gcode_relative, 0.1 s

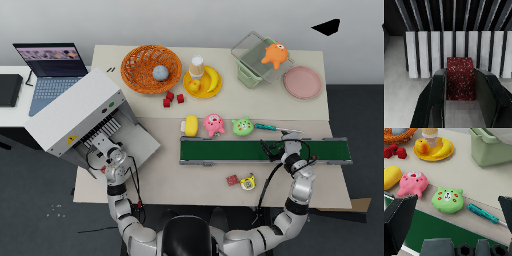R 351 -293 226, 84 34 -43, 38 -93 -1, 82. L 367 355 113, 58 64 -51, 74 -67 -1, 26. Camera 79 -5 1034, 36 0 -93, 0 -100 0

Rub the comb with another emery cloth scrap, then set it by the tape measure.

T2 G91 G1 X-9.4 Y8.4 Z-0.2 A0.0 B0.0 C0.0 S0.0
